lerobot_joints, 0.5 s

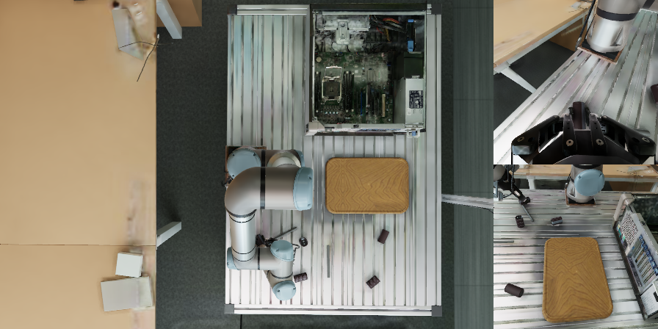R joints 0 -81 133 -116 -106 -29, 59 -288 19, -27 42 -87, 84 55 0, 29. Camera 52 -37 2010, -2 2 -100, 100 1 -2
{"j1.pos": -0.3, "j2.pos": -80.9, "j3.pos": 132.6, "j4.pos": -115.9, "j5.pos": -105.8, "j6.pos": -29.4, "grip.pos": 33}

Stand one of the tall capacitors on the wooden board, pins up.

{"j1.pos": -0.1, "j2.pos": -81.4, "j3.pos": 132.4, "j4.pos": -115.1, "j5.pos": -105.7, "j6.pos": -28.9, "grip.pos": 0}
